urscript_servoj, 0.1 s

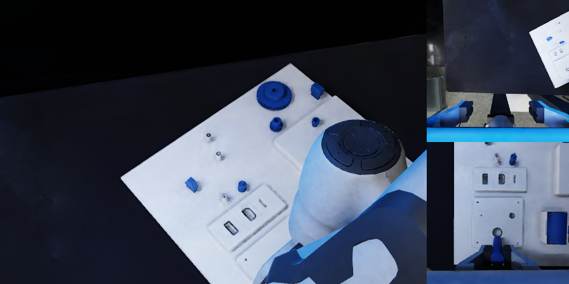R joints 14 9 1 -162 2 170 30, 349 -160 73, -1 1 -100, 46 -89 -1, 15. L joints 0 -38 1 -160 0 119 46, 321 258 307, -4 0 -100, 0 -100 0, 78. Camera 128 27 750, 54 -13 -83, -23 -97 0
servoj([0.2424, 0.1612, 0.0129, -2.8210, 0.0321, 2.9749, 0.5321]) # right
rq_move(206) # right
servoj([0.0068, -0.6629, 0.0165, -2.7848, 0.0076, 2.0842, 0.8053]) # left
rq_move(0) # left

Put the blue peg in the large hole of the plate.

servoj([0.2811, 0.2084, -0.0178, -2.8011, -0.0005, 3.0163, 0.5881]) # right
rq_move(255) # right
